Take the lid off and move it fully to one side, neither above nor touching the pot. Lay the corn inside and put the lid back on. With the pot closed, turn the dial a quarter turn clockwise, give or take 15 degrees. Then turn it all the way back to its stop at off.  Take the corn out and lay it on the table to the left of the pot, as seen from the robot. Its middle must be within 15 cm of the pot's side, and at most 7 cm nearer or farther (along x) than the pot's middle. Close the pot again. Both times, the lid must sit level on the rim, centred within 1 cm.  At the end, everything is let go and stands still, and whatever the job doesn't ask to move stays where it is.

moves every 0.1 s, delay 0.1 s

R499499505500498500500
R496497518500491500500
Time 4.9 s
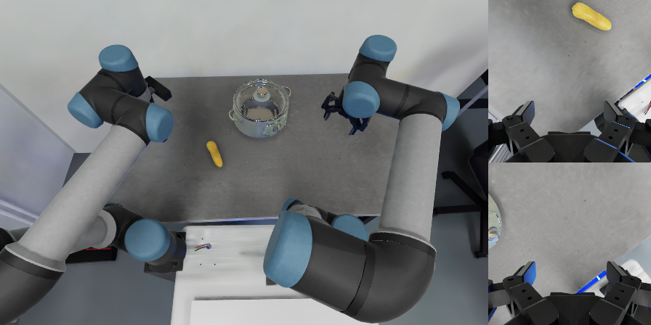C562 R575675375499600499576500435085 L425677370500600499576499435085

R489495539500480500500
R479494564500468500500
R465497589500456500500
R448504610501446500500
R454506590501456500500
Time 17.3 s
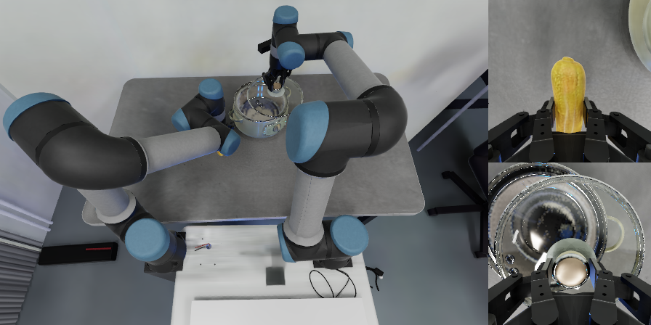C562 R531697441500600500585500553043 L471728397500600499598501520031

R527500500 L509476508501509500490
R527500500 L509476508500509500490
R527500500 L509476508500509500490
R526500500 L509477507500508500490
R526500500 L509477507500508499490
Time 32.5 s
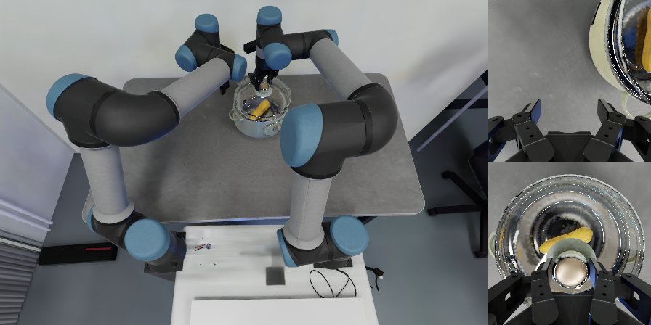C562 R517696440500600501585500553043 L467707447500600500578500437070

R496512501 L496498501
R497512500 L497498501
R497512500 L497498501
R498512499 L497498501
R498511499 L498498500
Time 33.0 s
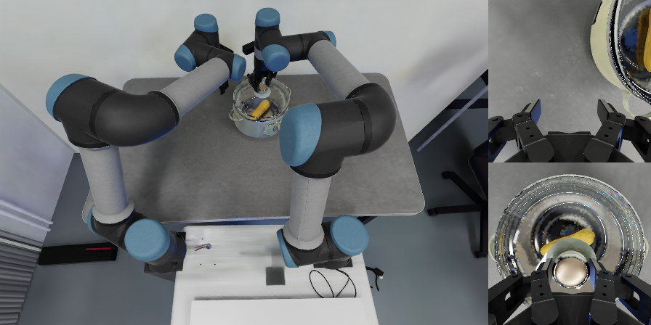C562 R516698440499600501585500553043 L467706447500600500578500438070

R498511499
R499511499
R499511499
R499511499
R499511499
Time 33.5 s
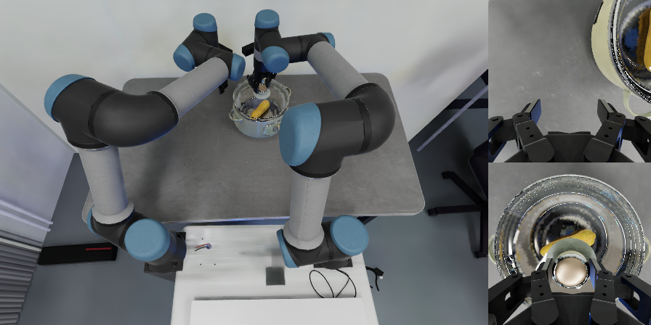C562 R516699440499600501585500553043 L466706447500600500578500438070

R499511499
R499511499
R499511499 L500501500
R499511499
R499511499
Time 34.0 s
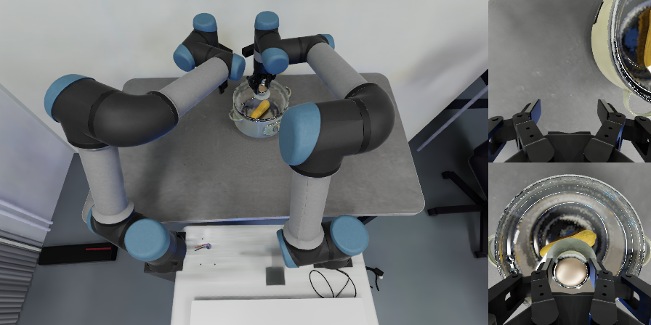C562 R516700440499600501585500553043 L466706447500600500578500438070

R500510499
R500509499
R500508499
R500507499
R500507499
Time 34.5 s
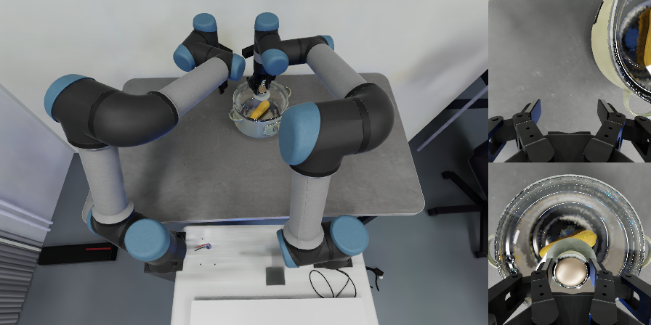C562 R516701440499600501585500553043 L466706447500600500578500438070

R500506499
R500505499
R500503499
hold
hold
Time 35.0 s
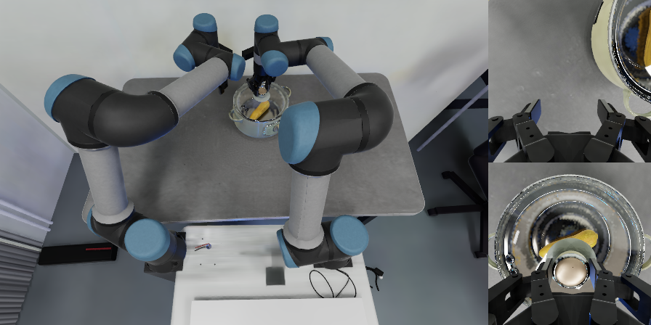C562 R516703440500600500585500553043 L466706447500600500578500438070

hold
hold
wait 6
R499498501500500500523
R499498501500500500523
R500498501500500500523
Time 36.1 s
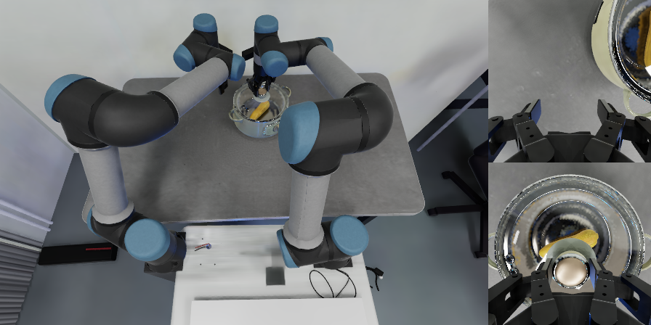C562 R516703440500600500585500553043 L466706447500600500578500438070

R500499500500500500523
R500500500500500500518
hold
hold
hold
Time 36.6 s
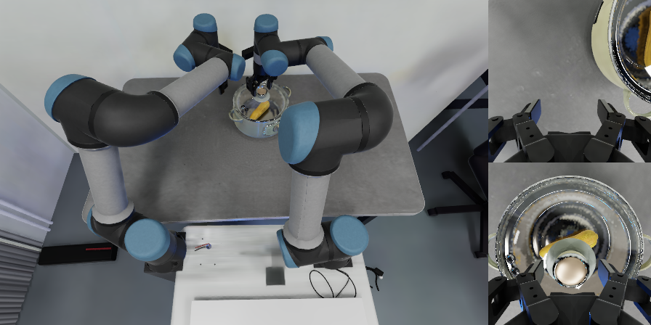C562 R516703440500600500585500553066 L466706447500600500578500438070

R503500496
R512498487502500501500
R523496472504500503500
R536495455506500504500
R545497439508500506500
R549501426510500506500
R549506419511500506500
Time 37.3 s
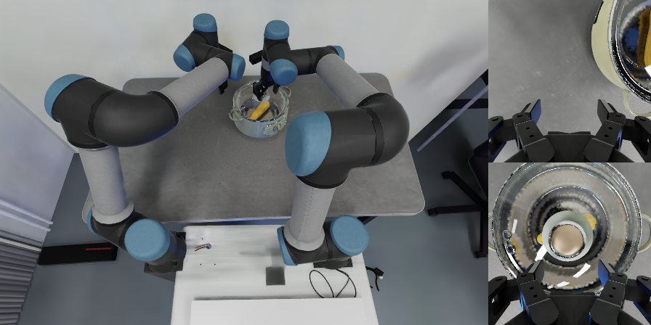C562 R523702431497600504584501554066 L466706447500600500578500438070

R544511418511500506500
R536514425510500505500
R526514441507500504500
R516511460505500502500
R509507476503500501500
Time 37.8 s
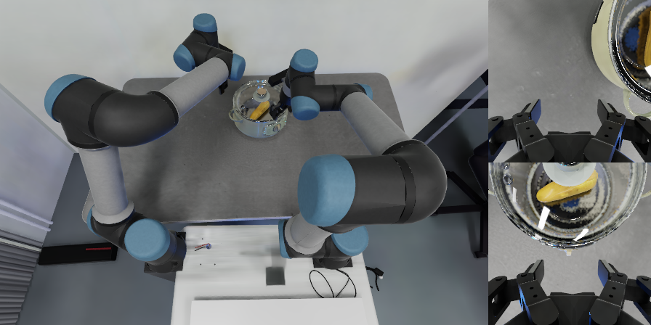C562 R537704408490598515584500554066 L466706447500600500578500438070

R505504488
R503503494
R502502497
R502502499
R502501499
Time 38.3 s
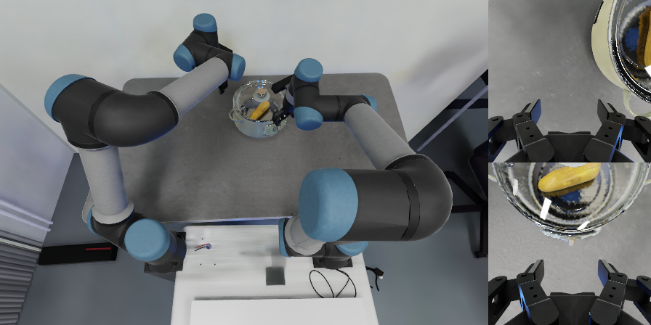C562 R538705404490598516584500554066 L466706447500600500578500438070

hold
hold
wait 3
R498513505
R494543511
R491572515
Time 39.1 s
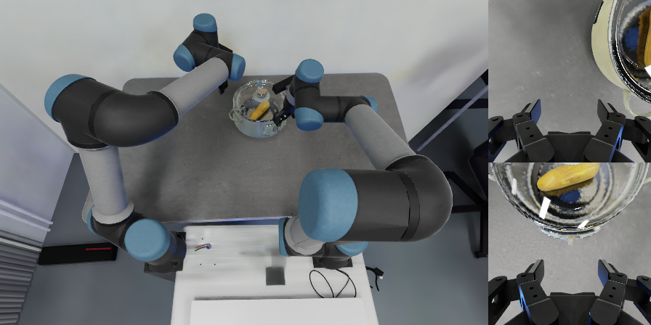C562 R538706405490598516584500554066 L466706447500600500578500438070

R489580514
R491565509
R493545504
R495526501
R497514500
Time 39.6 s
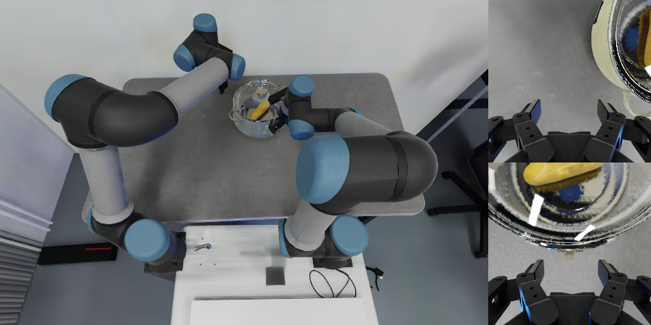C562 R536725409490598517584500554066 L466706447500600500578500438070

R498508499
R498505499
R499503499
R499502499
hold
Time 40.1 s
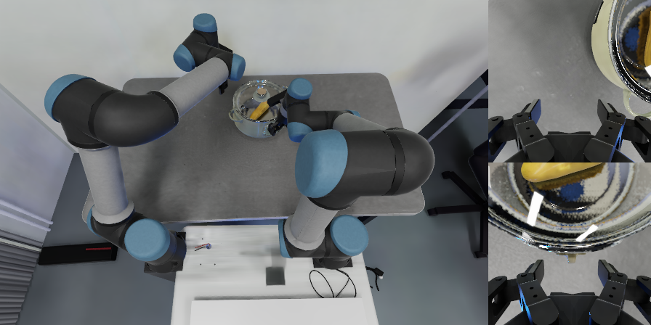C562 R535727408490598516584500554066 L466706447500600500578500438070

hold
hold
hold
R500499500500500500460
R500499500500500500460
R500499500500500500460
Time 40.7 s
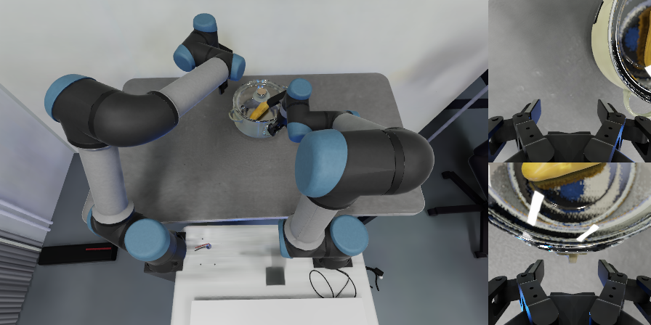C562 R535727408490598516584500554065 L466706447500600500578500438070

hold
R500499501500500500460
R500499501500500500463
R500498501500500500475
R500498501500500500475
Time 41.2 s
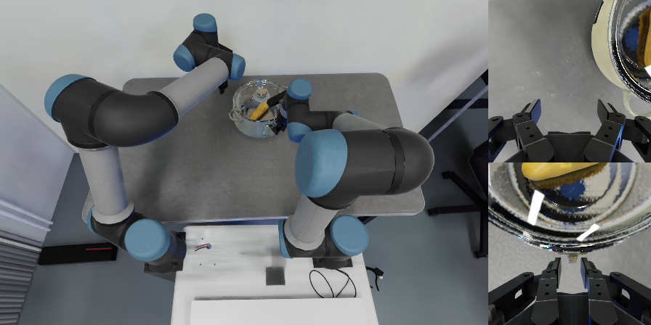C562 R535727408490598516584500554016 L466706447500600500578500438070

R500498501499501503484
R500498501498501505484
R500498501495502510484
R501498501493502514490
R501497502490503518490
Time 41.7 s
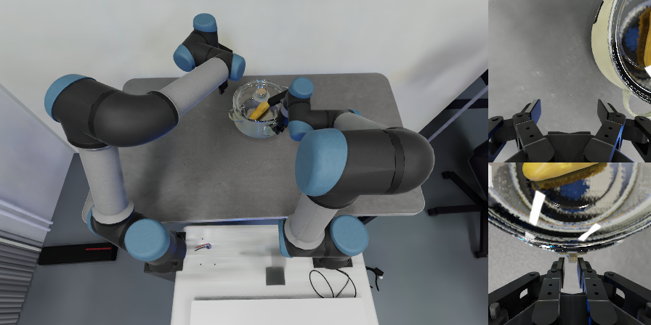C562 R535727408485598513585506553016 L466706447500600500578500438070

R501498502488503521490
R501498502487504523490
R502499502486504524490
R502499502486504524490
R502499502486504525490
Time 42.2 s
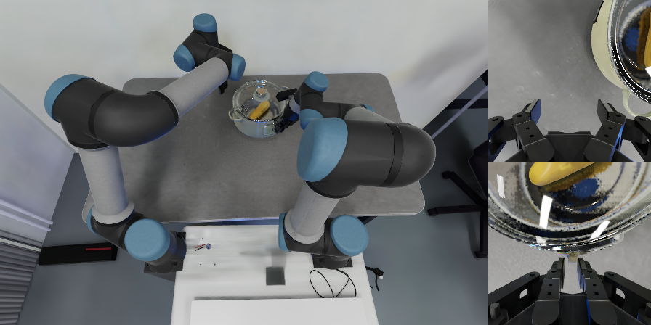C562 R535727408466594501583529548016 L466706447500600500578500438070

R502499502486504525490
R502499502486504525490
R502499502485504525490
R502499502485504525490
R501500502485504525490
